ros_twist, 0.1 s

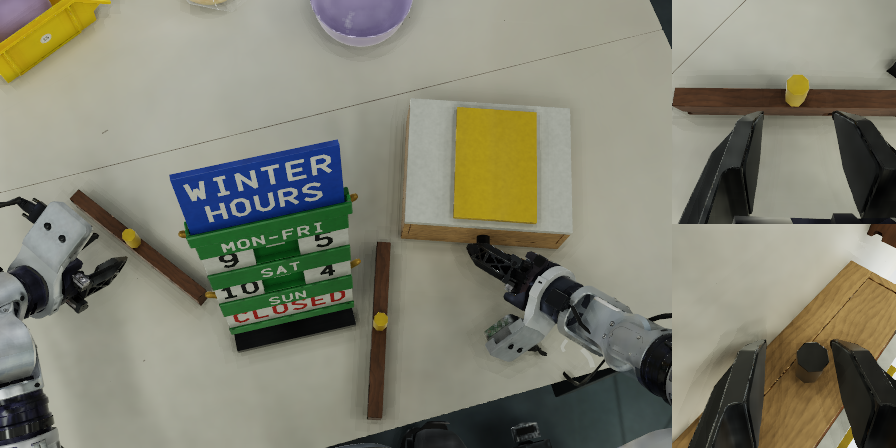R 290 -224 24, 71 42 -56, 22 62 75, 37. L 385 197 75, 43 -59 -69, -80 -60 1, 39. Camera 77 9 939, 30 -8 -95, -24 -97 0

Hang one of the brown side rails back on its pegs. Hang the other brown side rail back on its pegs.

right_twist: {linear: {x: -0.056, y: -0.026, z: 0.032}, angular: {x: 0.00, y: 0.00, z: 0.00}}
right_gripper: {position: 0.038}
left_twist: {linear: {x: 0.000, y: 0.000, z: 0.000}, angular: {x: 0.00, y: 0.00, z: 0.00}}
left_gripper: {position: 0.039}
